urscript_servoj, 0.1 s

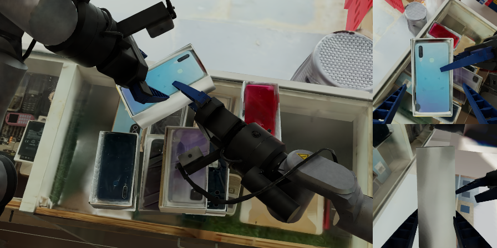R joints -64 -67 59 -118 -15 20 -124, 505 6 226, 65 73 -21, 2 26 97, 52. L joints -100 46 -45 -51 102 93 114, 510 63 277, 15 -51 -85, -87 -48 13, 100. Camera 143 -24 958, 37 2 -93, 7 -100 0
servoj([-1.1121, -1.1689, 1.0381, -2.0608, -0.2696, 0.3417, -2.1631]) # right
rq_move(124) # right
servoj([-1.7517, 0.7960, -0.7861, -0.8941, 1.7799, 1.6304, 1.9872]) # left
rq_move(1) # left

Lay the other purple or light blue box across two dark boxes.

servoj([-1.1383, -1.1694, 1.0546, -2.0475, -0.2754, 0.3206, -2.1741]) # right
rq_move(163) # right
servoj([-1.7717, 0.8108, -0.8442, -0.8943, 1.8263, 1.6076, 1.9922]) # left
rq_move(0) # left
